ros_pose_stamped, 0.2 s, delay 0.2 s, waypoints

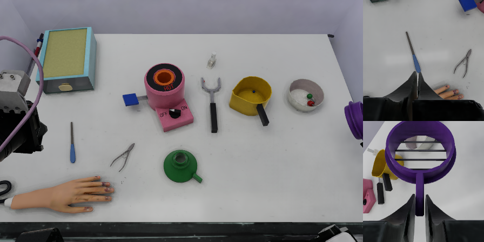R 230 -446 151, 94 3 -35, -23 -69 -68, 10. L 247 318 221, 82 -6 -57, -8 -100 0, 0. Camera -35 16 727, 51 -1 -86, -1 -100 1
right_pose: {position: {x: 0.2297, y: -0.4456, z: 0.1512}, orientation: {x: -0.758, y: 0.314, z: -0.521, w: 0.233}}
right_gripper: {position: 0.0099}
left_pose: {position: {x: 0.2472, y: 0.3185, z: 0.2212}, orientation: {x: 0.884, y: -0.037, z: 0.466, w: 0.017}}
left_gripper: {position: 0.0000}

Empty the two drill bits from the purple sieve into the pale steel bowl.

right_pose: {position: {x: 0.2483, y: -0.4803, z: 0.1135}, orientation: {x: -0.802, y: 0.146, z: -0.573, w: 0.091}}
right_gripper: {position: 0.0000}
left_pose: {position: {x: 0.2471, y: 0.3184, z: 0.2215}, orientation: {x: 0.886, y: -0.036, z: 0.462, w: 0.017}}
